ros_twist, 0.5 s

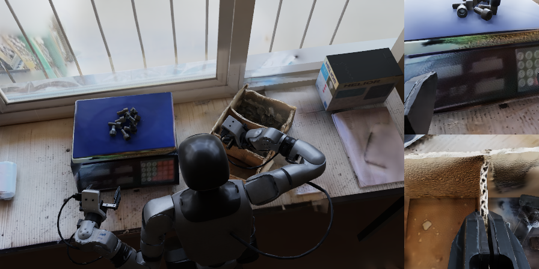R 285 -119 94, 49 51 -71, 71 -71 -2, 4. L 156 290 167, 91 -32 -26, -32 -95 6, 80. Camera -373 104 1319, 49 -11 -86, -21 -98 0

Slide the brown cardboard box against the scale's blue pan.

right_twist: {linear: {x: 0.050, y: 0.009, z: 0.000}, angular: {x: 0.00, y: -0.02, z: -0.33}}
right_gripper: {position: 0.000}
left_twist: {linear: {x: 0.000, y: 0.000, z: 0.000}, angular: {x: 0.00, y: 0.00, z: 0.00}}
left_gripper: {position: 0.080}
